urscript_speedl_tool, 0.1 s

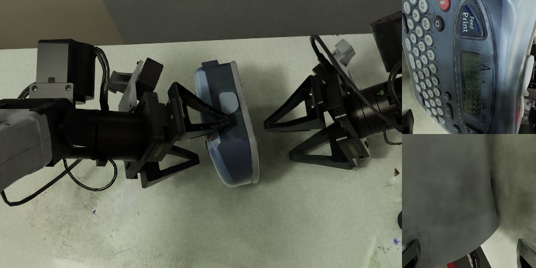R -10 655 339, -95 31 -9, 32 94 -10, 78. L -113 619 328, 81 56 16, 56 -83 9, 94. Camera 710, -16 87 47, 98 18 0

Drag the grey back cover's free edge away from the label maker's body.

speedl(in_tool([-0.004, 0.002, 0.000, -0.01, -0.01, 0.04]), a=5) # right
rq_move(52) # right
speedl(in_tool([-0.001, -0.019, 0.009, 0.05, -0.01, -0.05]), a=5) # left
rq_move(9) # left
